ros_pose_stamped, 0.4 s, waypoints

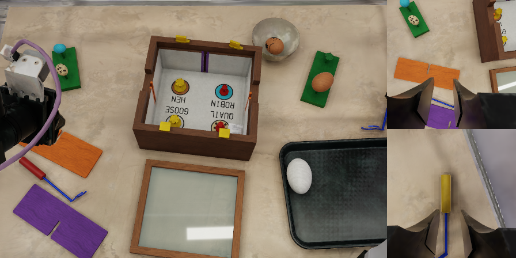R 444 -496 44, 62 -26 -74, -36 -93 2, 34. L 311 271 201, 73 -21 -65, -27 -96 0, 31. Camera 0 2 855, 40 0 -92, -1 -100 0
right_pose: {position: {x: 0.4444, y: -0.4961, z: 0.0440}, orientation: {x: 0.917, y: -0.169, z: 0.353, w: 0.076}}
right_gripper: {position: 0.0340}
left_pose: {position: {x: 0.3111, y: 0.2706, z: 0.2006}, orientation: {x: 0.900, y: -0.124, z: 0.415, w: 0.057}}
left_gripper: {position: 0.0309}

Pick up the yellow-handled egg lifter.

right_pose: {position: {x: 0.4531, y: -0.4928, z: 0.0285}, orientation: {x: 0.916, y: -0.172, z: 0.353, w: 0.083}}
right_gripper: {position: 0.0339}
left_gripper: {position: 0.0300}
